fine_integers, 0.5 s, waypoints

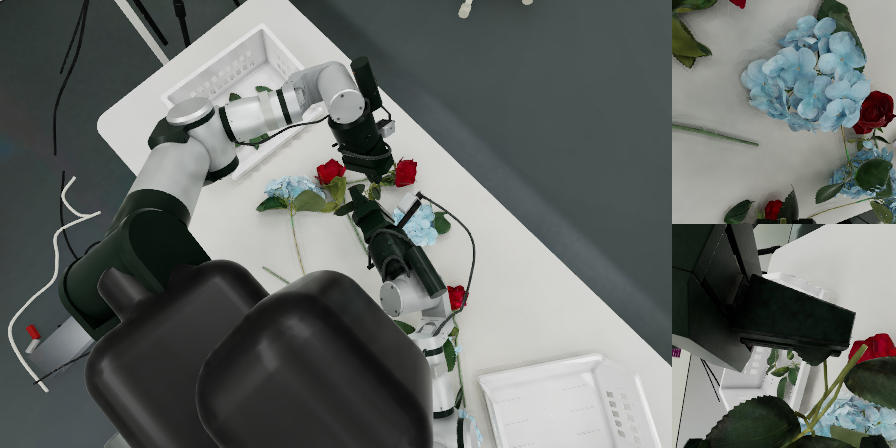R 337 125 250, 32 87 -36, 24 -45 -86, 65. L 400 148 233, -4 -55 -84, 30 -80 51, 3. Camera 153 20 1056, 13 13 -98, 72 -69 0
33703,12485,24997,-19748,-370,-4888,6492,39976,14833,23259,25409,3740,-1639,301

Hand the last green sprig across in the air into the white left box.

33805,12503,25115,-19663,-344,-4950,8276,39920,14657,23395,25361,3712,-1641,0
